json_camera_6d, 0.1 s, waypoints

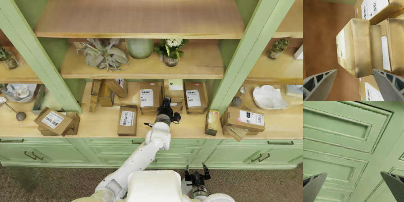R 279 410 1197, 8 -53 84, 97 -17 -20, 87. L 87 3 1058, 21 -57 80, -7 80 59, 56. Camera 1085, -1 -54 -84
{"right": {"position": [0.279, 0.410, 1.197], "rotation": [-0.251, -0.829, -0.500, 0.965, -0.174, -0.195], "gripper": 0.087}, "left": {"position": [0.087, 0.003, 1.058], "rotation": [0.976, 0.179, -0.125, -0.071, 0.802, 0.593], "gripper": 0.056}}

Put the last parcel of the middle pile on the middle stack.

{"right": {"position": [0.279, 0.410, 1.197], "rotation": [-0.251, -0.829, -0.500, 0.965, -0.174, -0.195], "gripper": 0.087}, "left": {"position": [0.087, 0.002, 1.057], "rotation": [0.976, 0.177, -0.127, -0.066, 0.796, 0.602], "gripper": 0.057}}
